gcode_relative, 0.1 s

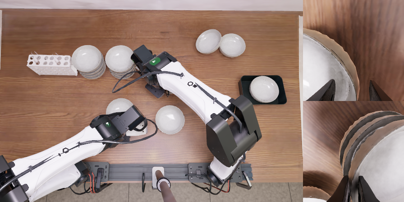R 324 -56 97, 21 -20 -96, 71 -64 29, 10. L 174 108 48, 29 3 -96, -95 -11 -29, 37. Camera 59 -4 785, 28 -1 -96, 1 -100 1

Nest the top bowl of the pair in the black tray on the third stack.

T1 G91 G1 X0.0 Y0.0 Z0.0 A0.0 B0.0 C0.0 S38.1
T2 G91 G1 X1.0 Y-0.6 Z-0.3 A0.0 B0.0 C0.0 S0.0
